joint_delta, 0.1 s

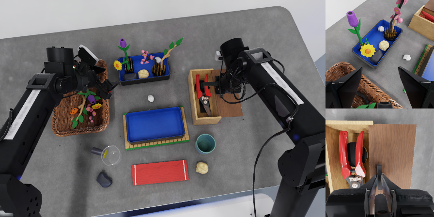R joints 7 124 106 -62 2 10, 453 -250 83, 17 -1 -98, -7 -100 0, 8. L joints -9 124 106 -34 29 34, 527 127 135, 42 -57 -70, -80 -59 0, 69. Camera 161 0 743, 36 -5 -93, -13 -99 0

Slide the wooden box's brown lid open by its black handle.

R501500499501504500518 L500500500501501500501
